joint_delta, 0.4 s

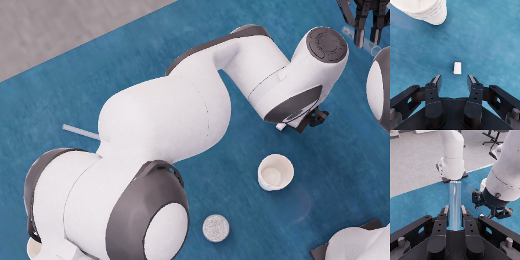R joints 5 21 -30 -103 7 71 129, 383 -400 262, -70 30 -64, 39 92 0, 19. L joints -9 43 -50 -110 42 132 115, 346 -255 81, -3 0 -100, 87 48 -3, 47. Camera 128 83 1112, 25 -12 -96, -42 -91 0

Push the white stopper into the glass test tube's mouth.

R500500500500500500500481 L494506505511520499495501
